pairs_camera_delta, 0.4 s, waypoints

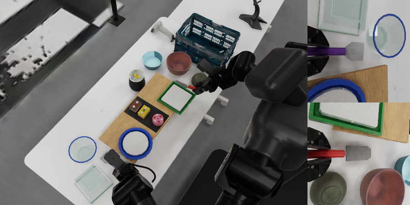R 224 -69 1516, -45 21 87, 51 -74 44, 17. L -154 296 1280, -35 7 93, 67 -68 30, 18. Camera 1332, 0 -51 -86

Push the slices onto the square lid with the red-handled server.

R: position x=+5 y=-18 z=-27 rotation rx=+0.5 ry=+0.2 rz=+0.3 grip=-17 | L: position x=+0 y=+0 z=+0 rotation rx=-0.1 ry=+0.1 rz=-0.1 grip=-18
